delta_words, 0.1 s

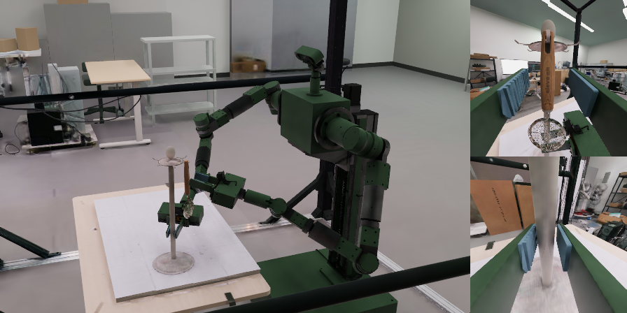R -217 826 1490, -16 16 -97, -99 -2 16, 24. L -127 618 1475, -95 -23 23, 24 -1 97, 51. Base. Camera 948, 0 34 94, 100 0 0

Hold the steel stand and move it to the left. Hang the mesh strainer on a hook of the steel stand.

R down 4 away 4 tipright 1 open 19 L right 38 down 5 near 9 tipaway 0 open 15 B500500500
